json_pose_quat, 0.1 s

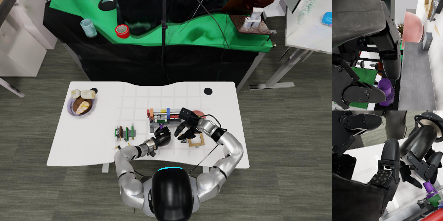R 253 -63 202, -59 76 -27, 67 28 -69, 22, tips -8 72 127, 1 104 125, -44 50 62. L 346 19 74, 92 8 -38, 8 91 40, 22, tips -14 -73 125, -13 -104 124, -52 -47 58. Camera 1 3 1077, 42 -2 -91, -8 -100 -2
{"right": {"position": [0.253, -0.063, 0.202], "rotation": [0.604, -0.601, -0.523, -0.033], "gripper": 0.022, "thumb": [-0.008, 0.072, 0.127], "index": [0.001, 0.104, 0.125], "middle": [-0.044, 0.050, 0.062]}, "left": {"position": [0.346, 0.019, 0.074], "rotation": [0.534, 0.149, 0.819, 0.149], "gripper": 0.022, "thumb": [-0.014, -0.073, 0.125], "index": [-0.013, -0.104, 0.124], "middle": [-0.052, -0.047, 0.058]}}

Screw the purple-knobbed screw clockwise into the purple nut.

{"right": {"rotation": [0.604, -0.601, -0.523, -0.032], "gripper": 0.028}, "left": {"position": [0.349, 0.017, 0.079], "rotation": [0.522, 0.088, 0.845, 0.071], "gripper": 0.027, "thumb": [-0.014, -0.074, 0.125], "index": [-0.013, -0.103, 0.124]}}
